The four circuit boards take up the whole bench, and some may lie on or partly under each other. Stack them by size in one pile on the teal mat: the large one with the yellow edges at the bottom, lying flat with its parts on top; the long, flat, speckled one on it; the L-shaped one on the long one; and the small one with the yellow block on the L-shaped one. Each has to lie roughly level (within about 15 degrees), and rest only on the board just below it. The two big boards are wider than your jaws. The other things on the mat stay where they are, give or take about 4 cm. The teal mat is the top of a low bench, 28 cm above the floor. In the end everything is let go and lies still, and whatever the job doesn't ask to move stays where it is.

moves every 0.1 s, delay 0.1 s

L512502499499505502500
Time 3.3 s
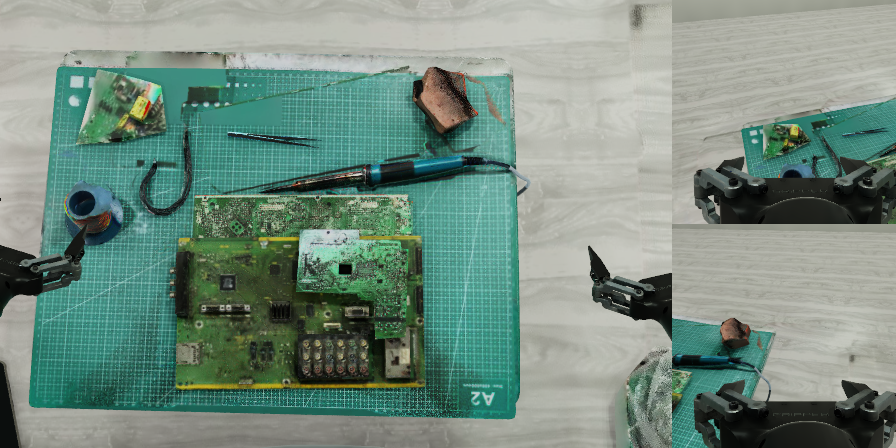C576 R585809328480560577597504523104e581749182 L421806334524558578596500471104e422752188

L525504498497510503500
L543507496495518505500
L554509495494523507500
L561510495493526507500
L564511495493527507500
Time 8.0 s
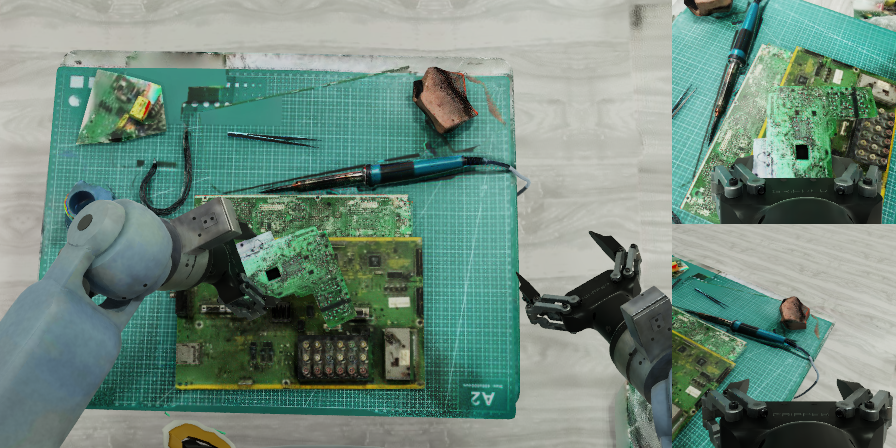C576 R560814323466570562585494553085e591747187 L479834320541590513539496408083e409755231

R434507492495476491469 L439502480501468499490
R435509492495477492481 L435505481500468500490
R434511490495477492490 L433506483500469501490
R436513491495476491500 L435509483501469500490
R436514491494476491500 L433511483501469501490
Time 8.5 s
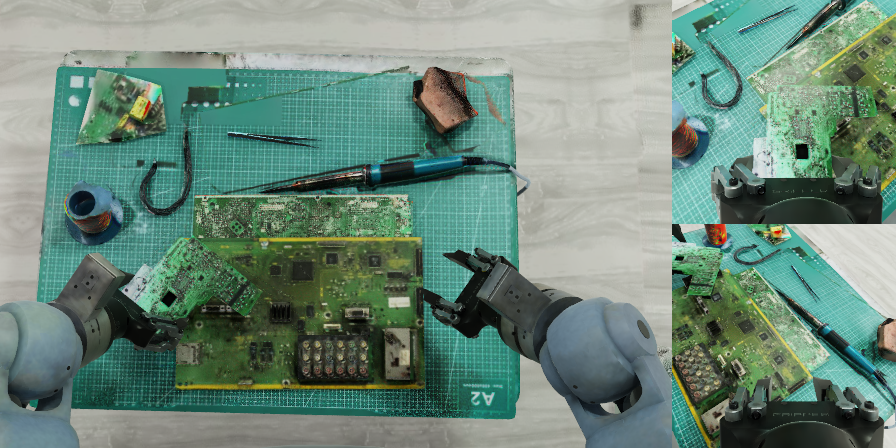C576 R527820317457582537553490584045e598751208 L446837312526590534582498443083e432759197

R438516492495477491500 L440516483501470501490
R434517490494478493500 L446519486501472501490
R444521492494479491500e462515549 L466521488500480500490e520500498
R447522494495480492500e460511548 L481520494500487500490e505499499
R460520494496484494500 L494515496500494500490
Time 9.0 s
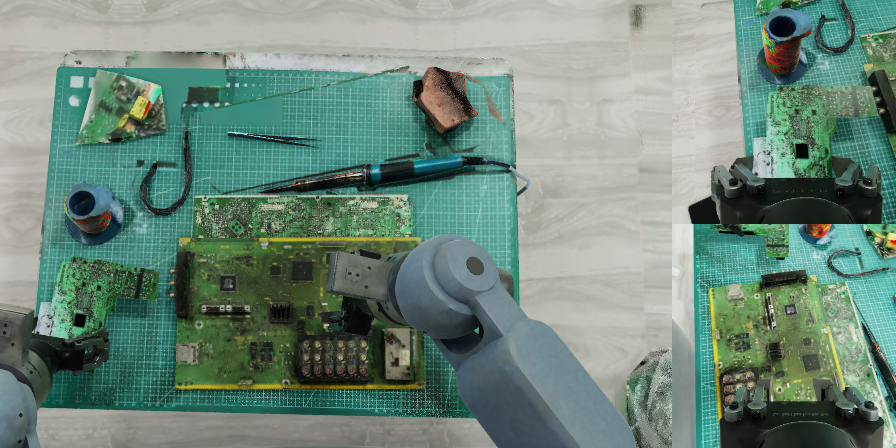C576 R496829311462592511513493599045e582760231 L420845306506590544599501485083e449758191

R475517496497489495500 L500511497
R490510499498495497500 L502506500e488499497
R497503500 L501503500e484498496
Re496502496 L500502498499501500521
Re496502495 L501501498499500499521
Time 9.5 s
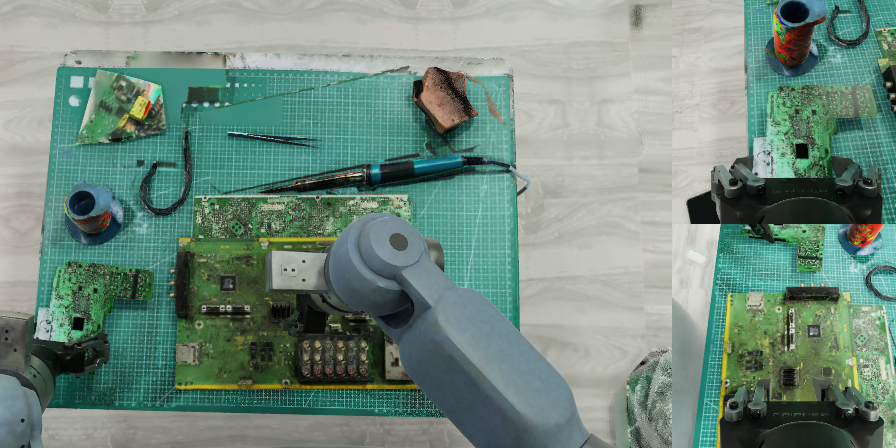C576 R487834310466594503499497600045e574761242 L420849306505590544599500489084e446758190

L500500499500500500518
L499500500500500500506
hold
hold
hold
hold
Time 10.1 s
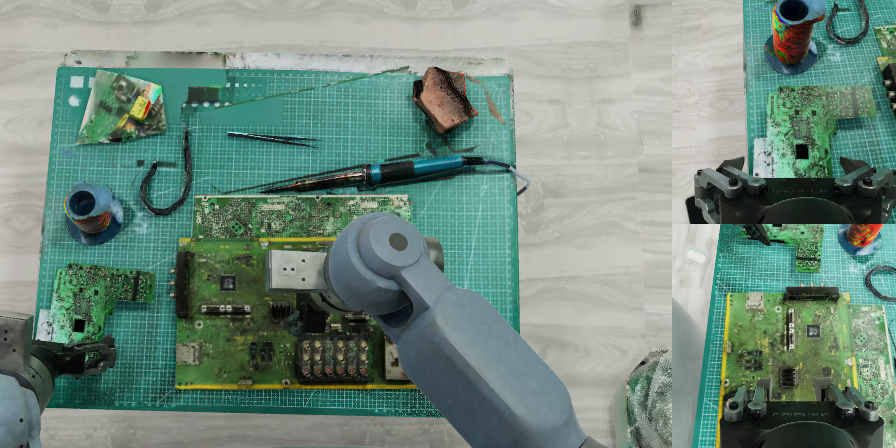C576 R486834310466594503499497600045e573762241 L420849305505590544599500488103e446758190

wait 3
R499512500
R498524500
R498529498
R498527499499500501500
R499518499
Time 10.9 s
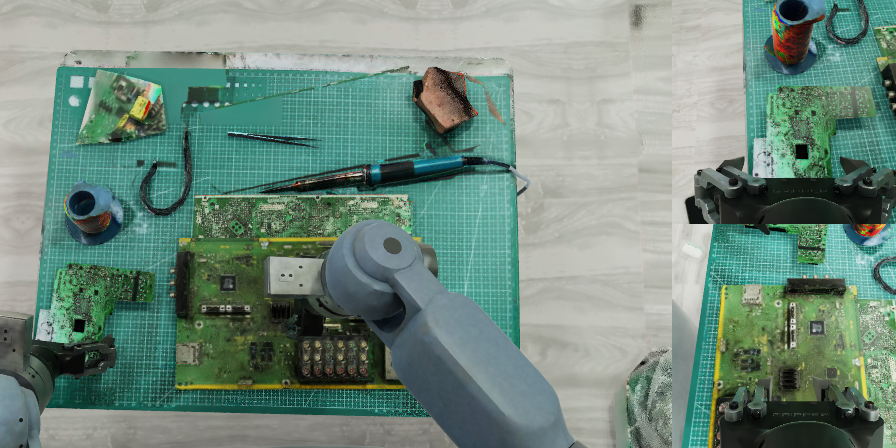C576 R485843310465594503499496600045e570763240 L420849305505590544599500488103e446758190

R502510499
R500503500500500500460
R499500501500500500460
R499500501501500500467
R499499501501500500484
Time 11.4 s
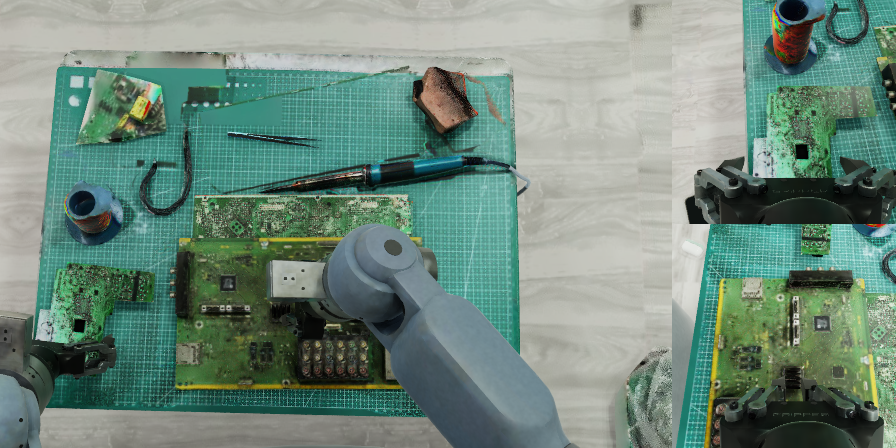C576 R485846310465594502499497600018e569763239 L420849305505590544599500488103e446758190

R499499501501500500483
R499499501500500500483
R500491501
R500484501
R499486503
R498492504
R499497501
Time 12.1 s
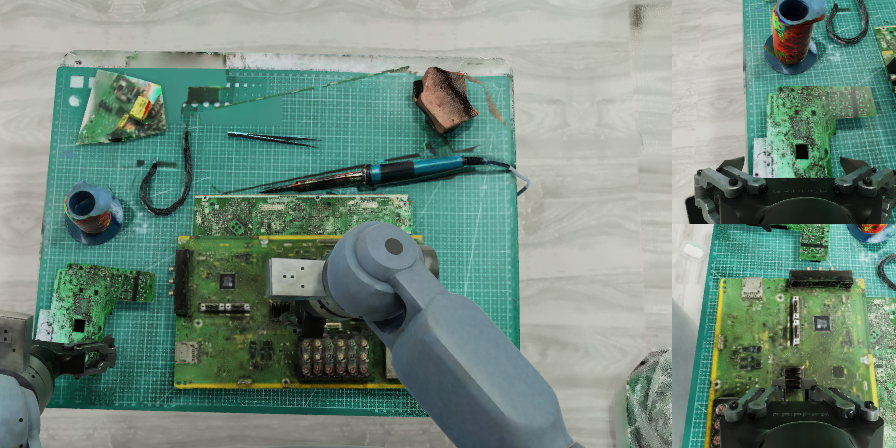C576 R486843310465594502499497600018e570763240 L420849305505590544599500488103e446758190

R499498501
R499498502
R500498501
hold
hold
hold
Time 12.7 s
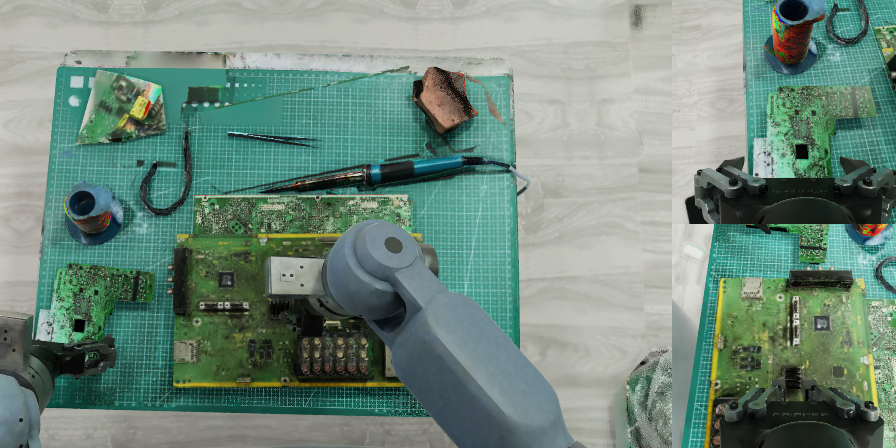C576 R485842310465594502499497600018e571763239 L420849305505590544599500488103e446758190

hold
R504501490
R508501481
R511503471498501500490
R512504468
R509507475498500500490
R506509481e498502480
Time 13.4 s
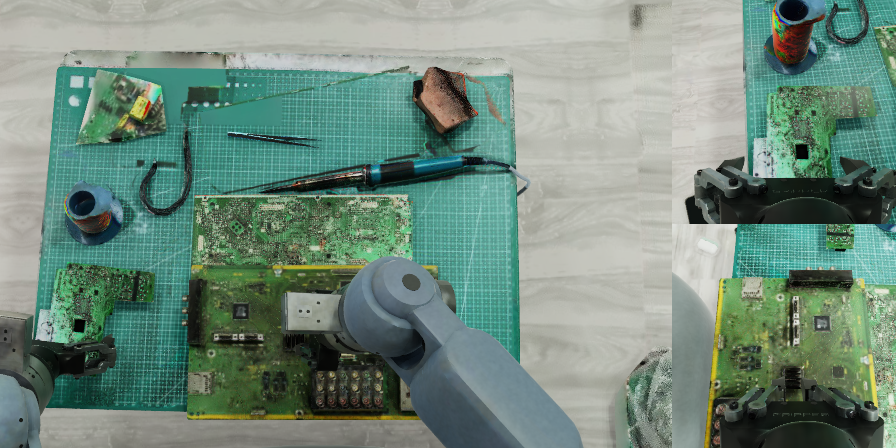C576 R490844299466594501499499600018e575763231 L420849305505590544599500488103e446758190

R503507492e493503485
R500506494
R499503500499501500527
R500502500500501500527
R500501500500500500523
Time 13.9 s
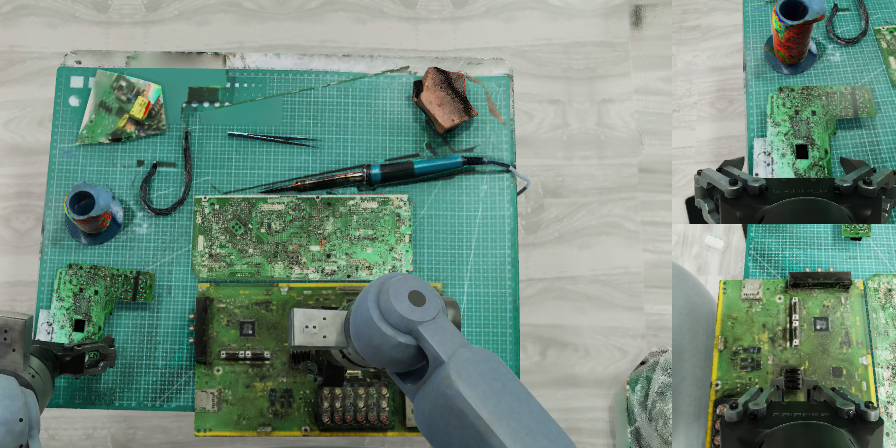C576 R491846296466594500500500600028e574763227 L420849305505590544599500488103e446758190

R501502499500500500508
R501502498
R502502499
R501502499
R501502499
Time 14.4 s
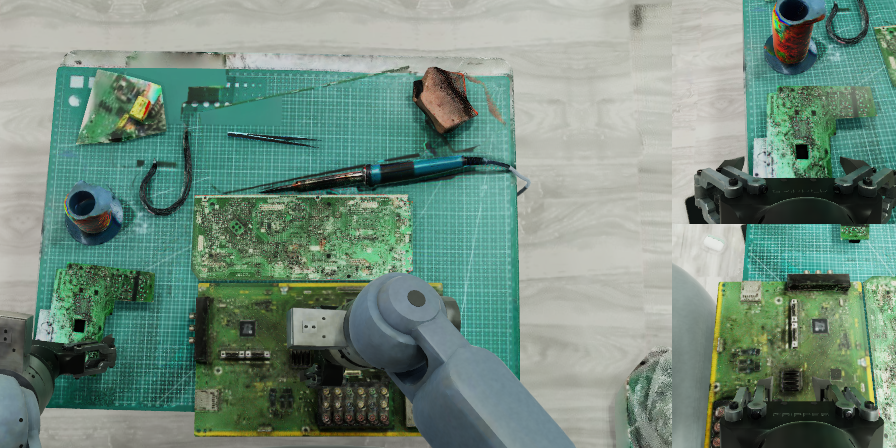C576 R491846296466594500500500600043e574763226 L420849305505590544599500488103e446758190

hold
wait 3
R501492500501501502500 L500493499502500500500
R501485500503501504500 L500485499504500500500
R502474503506509511500 L502473499509499498500
R502465505508516517500 L503465500514499496500e494482469
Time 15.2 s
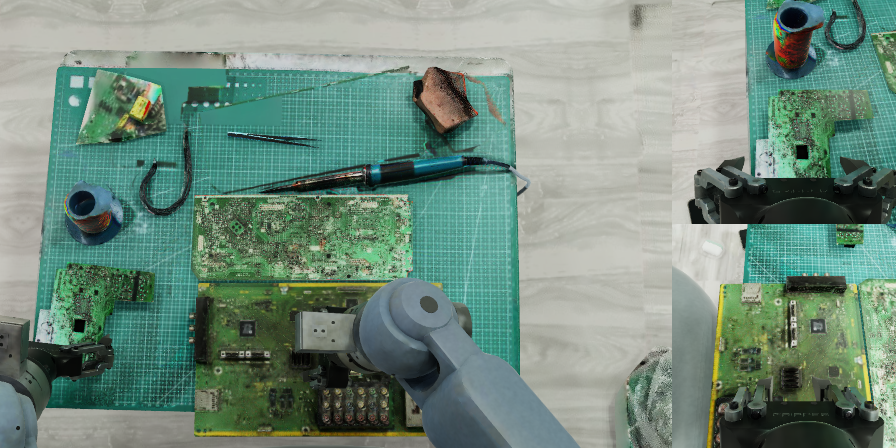C576 R492842296461592504503497600043e576762222 L420844305506588548599500488103e447757187

R513470511506521519500 L510467505513499496500e490483472
R518475520504524520500e490492448 L517473509511500496500
R526488527500527519500e483494461 L530482520511500494460
R526496527496528520500 L531492522508499493460e498501501
R528502529493528518500 L533498525505500492460e487504508
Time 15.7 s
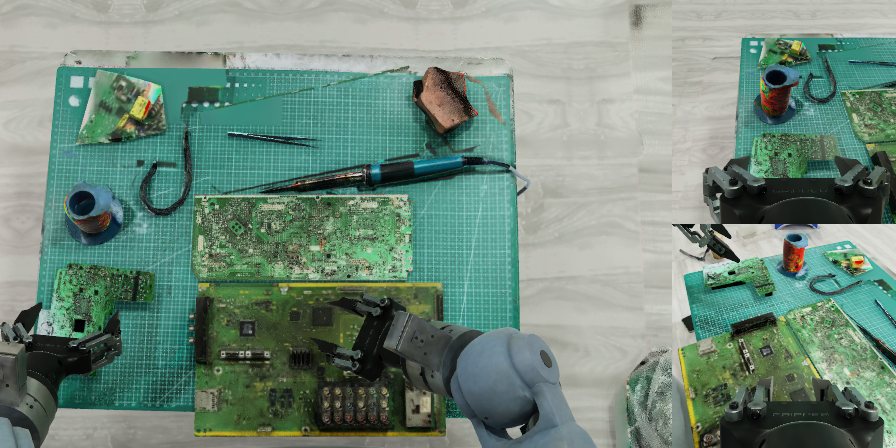C576 R499830306438572532545499589043e574759198 L428831312512574566599493490084e448752180

R528505528490528516500e484501495 L532501525503501493466
R527506529488527514500e489503503 L533503526500500492479
R527508528486526511500 L534504526497500492490e490512523
R524505531485525508500 L533503527494500492500e483513528
R524505532484524505500e481508519 L532505525491501493500
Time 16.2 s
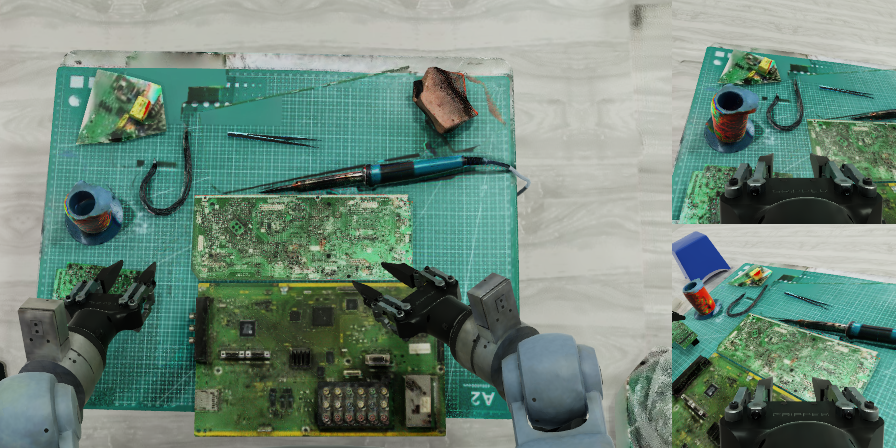C576 R513833321442565549579531553043e565760197 L444833324522572566597479491041e443756188

R524506531488523503500e520504519 L531505526490500494500
R512502518491512499500 L518502517494500497500
R510507511487510496500 L518512508488502498500e405486546
R511507511483513492500e574485558 L521513507485502497500e421483561
R510508510481516490500e542491559 L516507511485501497500e439482568
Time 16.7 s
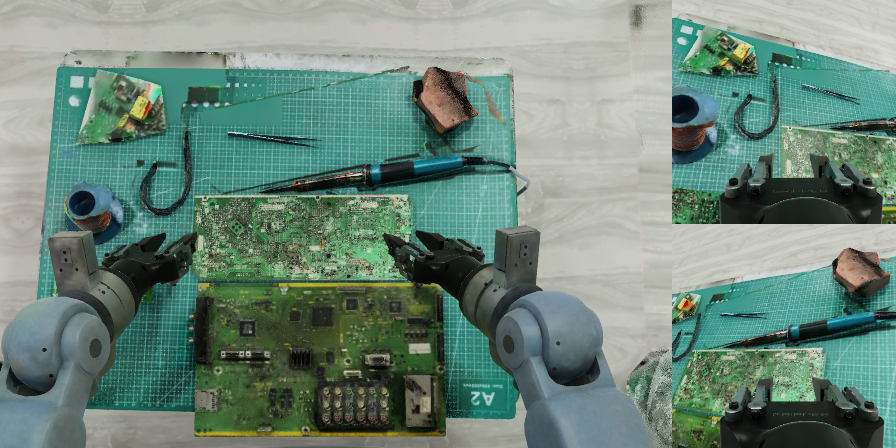C576 R522835333458575551590541515043e580760209 L456835333529580553594467498041e416756205

R506505505488510492500e519495539 L506504507492502500500
R500500502496502496500e506498517 L500501504
L501502498
R498499500
R497499500
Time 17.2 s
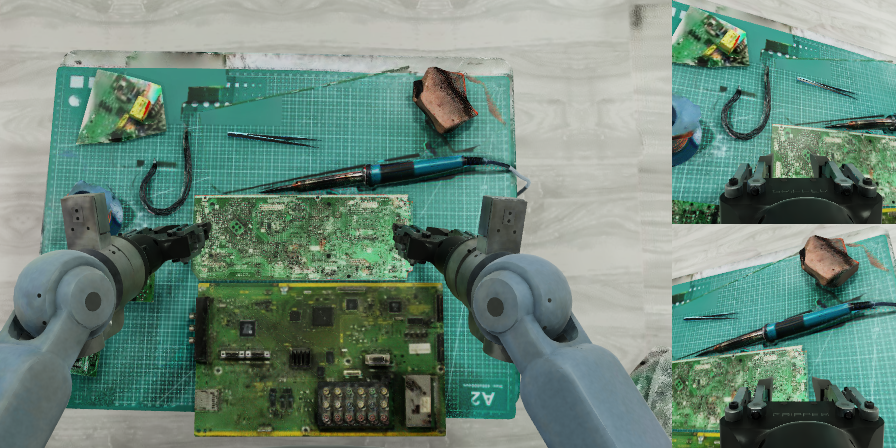C576 R525837335470584544594534500043e590758223 L459837335531584544594466500041e402752221

R497499500
R498499500
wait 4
R499509500499500501500 L501509500499500500500
R499519500499500502500 L502519500
R501524500498500502500e513494514 L502523500e493496514
R502524498498500502500e516492517 L503522499498500499500e490494517
R504516501 L501515499
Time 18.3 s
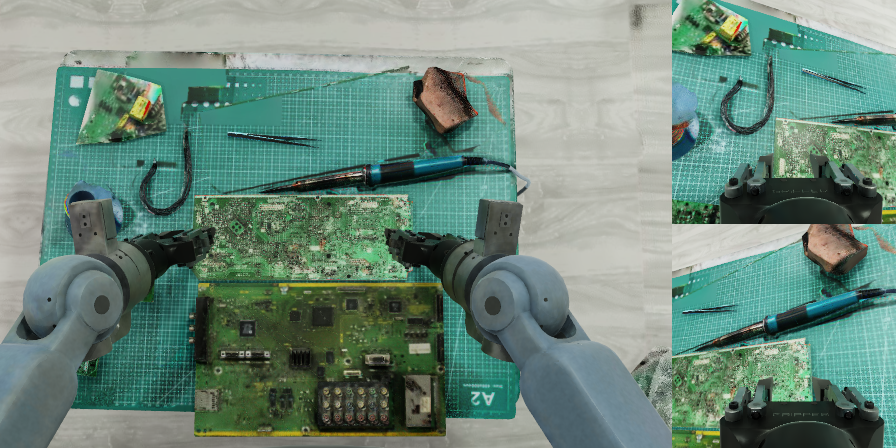C576 R523843335466584543593538500043e592757226 L459844335531585544594465501041e401752223

R500511498 L502509501
R496505500e508495511 L505504501e492494512
R494503501e511493514 L508502501e490493514
R496502501 L508501501
R493501500 L510500501
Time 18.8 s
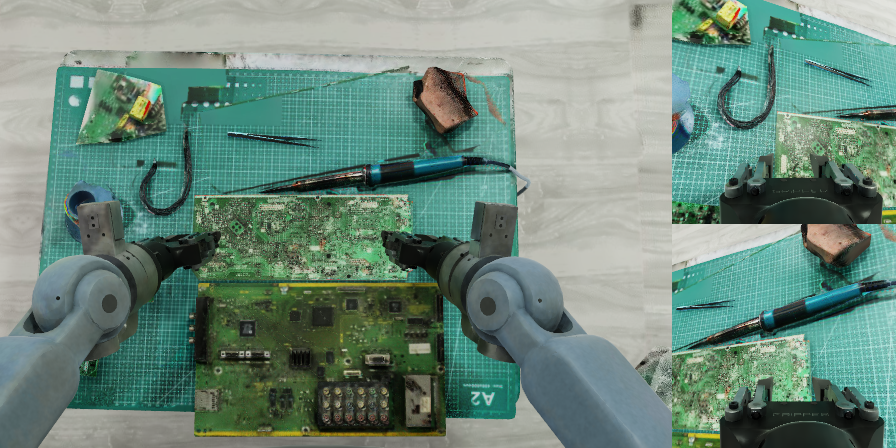C576 R522847335466584542593538500043e596754231 L461847335531585543594466501041e398749229

R493501500 L510499501
R493500500e507495511 L511498500e493494512
R494487499e514491511 L510485500e486489512
R494473499 L510472499
R493467501 L510467501
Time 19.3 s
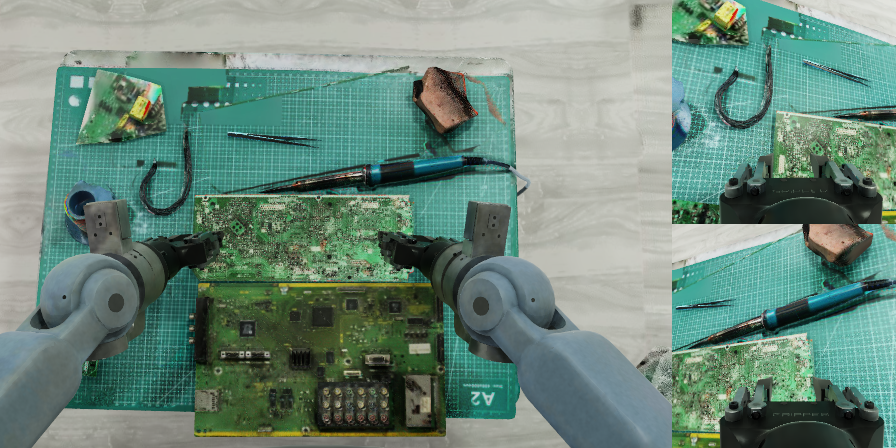C576 R521845335468585542593536499045e598753234 L462845335529586542594467502042e395747232

R493467502 L509468501
R493480500e510492506 L509480500e490491506
R493492499e508494507 L509491500e493493507
R493498499 L509497499
R493498499 L509497499
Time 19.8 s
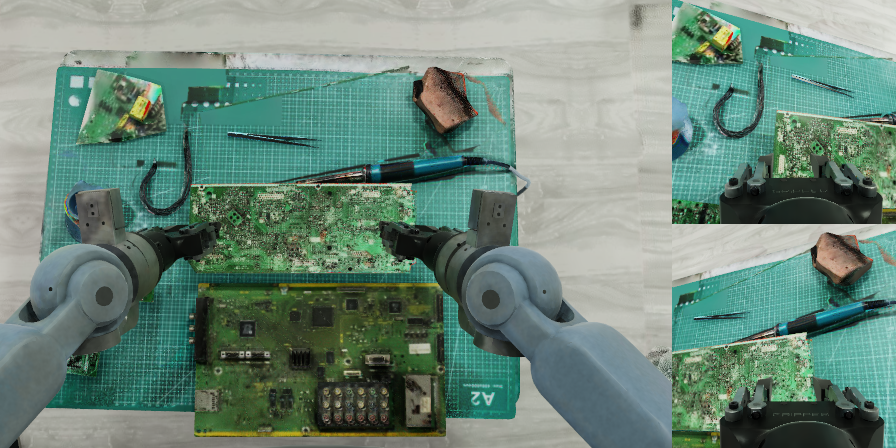C576 R521835335468584543593536500045e602750236 L462836335529586543594467501042e390743233

R494497499500499502495 L509496500
R494498498500499502495 L509496500
R494498499 L508497500
R493498499 L507498499
R493498498 L507498499
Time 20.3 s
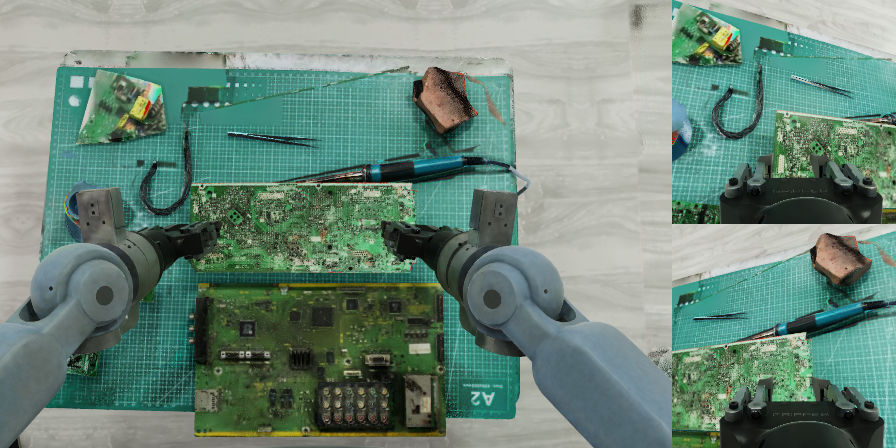C576 R521835336467584543593536500043e603749235 L462836336529586543594467501042e390743232

R493498498 L507498499
R493498498 L507498499
R493498498 L507498499
R493498498 L507498498
R493498498 L507498498
R493498498 L507498499
R493498498 L507498499
R493493486499499501500 L508493486
R493489474498499501500 L508489474498501498500
R493487456496499502500 L509488455496501498500
R494485444495500502500e523484479 L509486444495501498500e478477481
R494489437495499501500e524481477 L510491435494501498500e477474479
R493493434495498501500 L509495434495501498500
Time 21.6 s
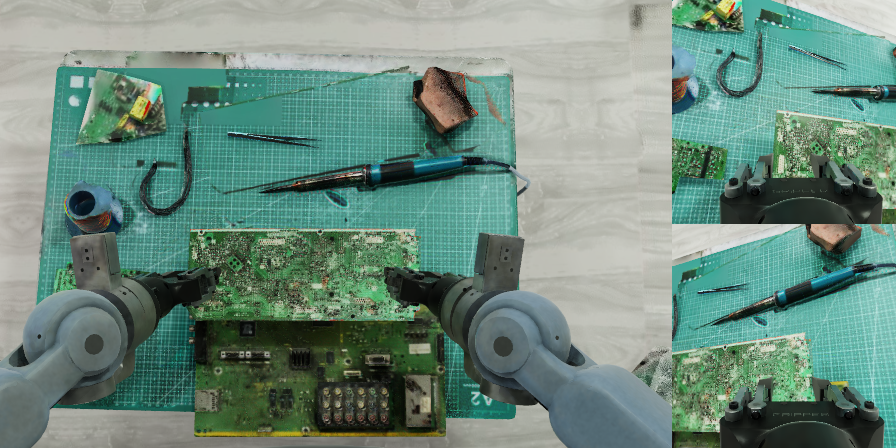C576 R522831317468587538593535497043e610745228 L462831317529588538594467504042e383736225

R493502435494499501500 L509504434494501498500
R493508438494499501500 L509510437494501498500
R493512458497499502500 L509515457496501498500
R493516474 L509517473498501498500
R493511489 L508512489
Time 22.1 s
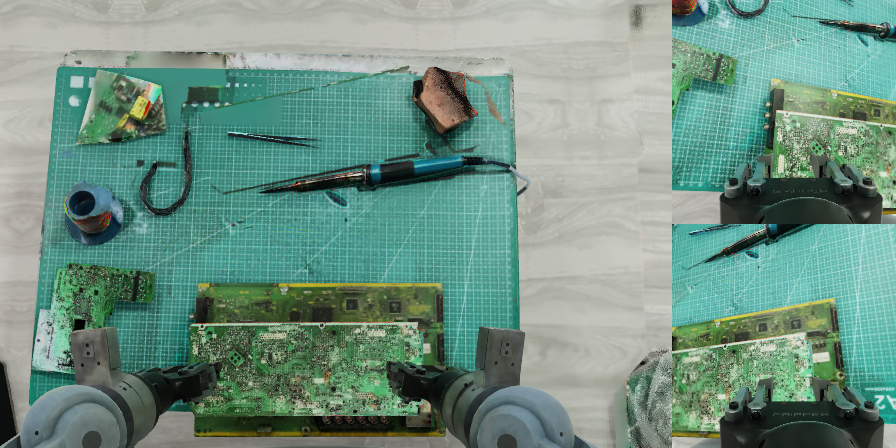C576 R523835291469590532594534495043e616739217 L463836291530590532594467506042e378729216

R493508493 L508507494
R493503498 L506503499
R495502498 L506502499
R499502498 L502502499
R504502498 L497502499
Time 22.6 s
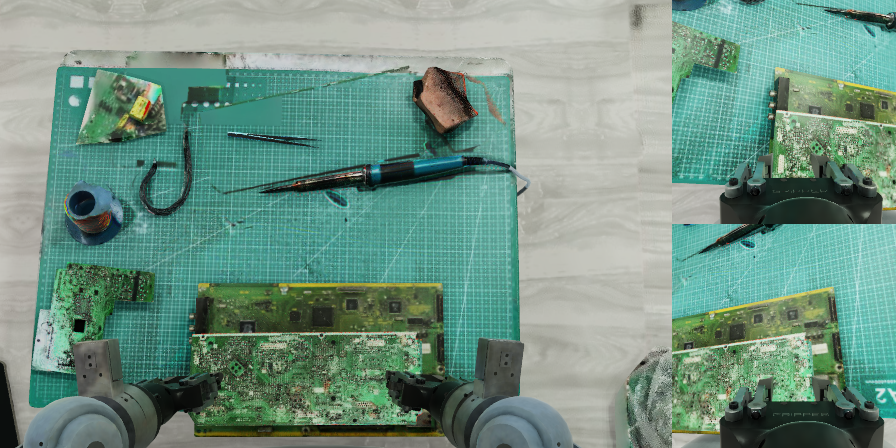C576 R523839290468590531594535495043e616739216 L463840289530590531594466506042e379729215

R508501498 L492501499
R512500499 L488500500
R511500501 L489501502
R508502502 L492502502e501500496
R505502501 L494502501e502501496
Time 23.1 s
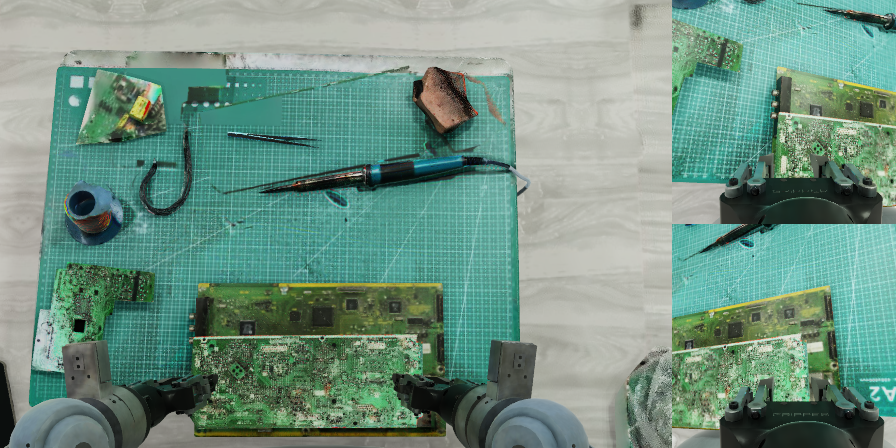C576 R524838289466589531593537496041e618737216 L462840289533589531593464505041e377727215

R506502501 L495502501
R506502501 L495502501
R506502501 L495502501
R505502501 L496502501
R504501501 L498501500
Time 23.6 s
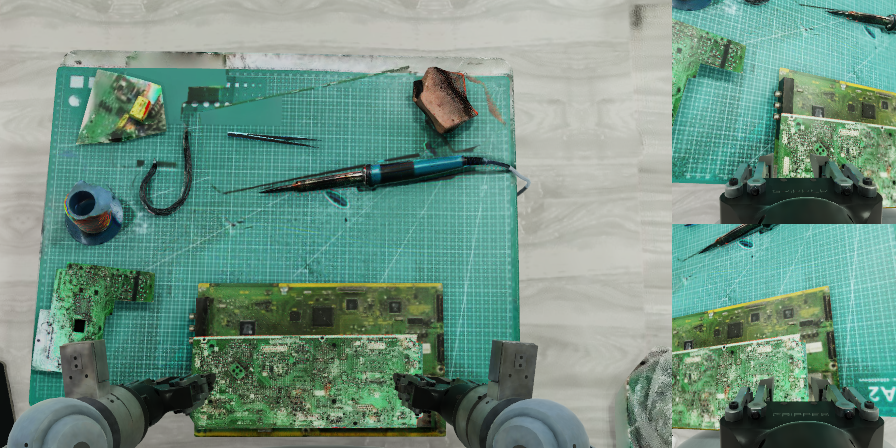C576 R525839289466589531593537496041e618737215 L461840289532589531593464506041e377727214

R502501500
hold
hold
hold
hold
R501500502502499502540 L501499502502501498540
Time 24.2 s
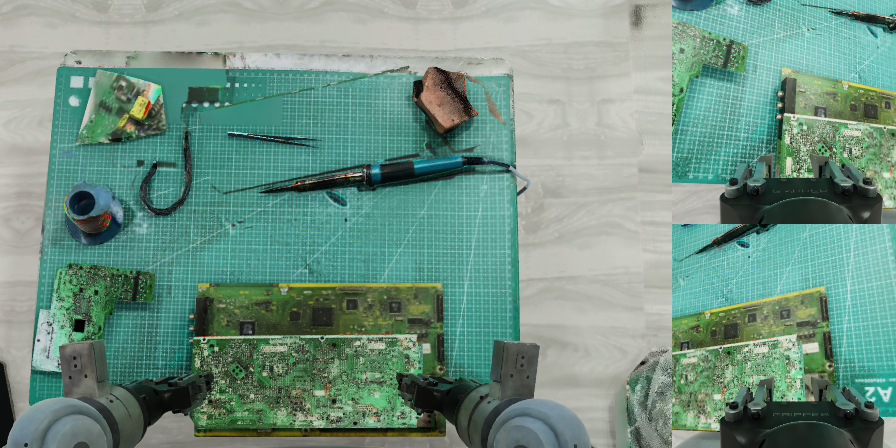C576 R525839289467589531593536496041e618736215 L460840289532590531593465506041e377727214

R501500504504498504540 L502497504504502495540
R503501503504499504540 L498498504504501495540
R502500502504499504534 L496499504504501496532
R502503500502499502522 L502503502503501498520
R502506499500500500512 L506506500501500500510
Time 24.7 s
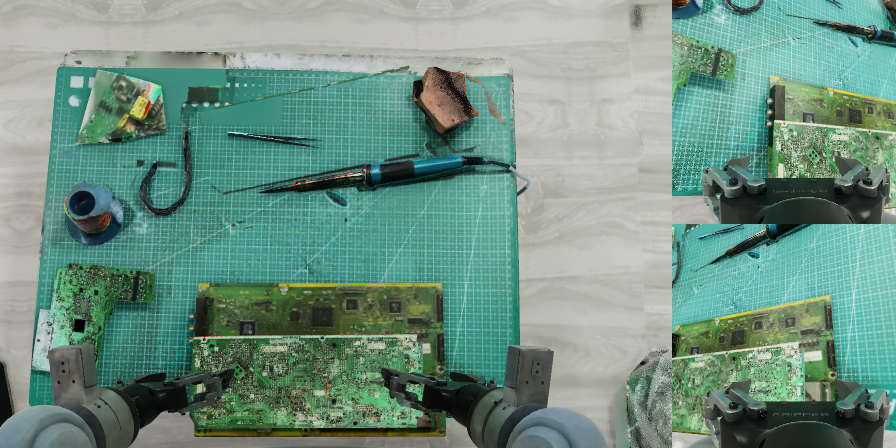C576 R526839291461585536591542500096e620734214 L462839291539585536591458500097e376726213

R498509499 L514509499
R496511499 L515511501
R497513499 L514513501
R497512501 L513513500
R494508501 L511509500
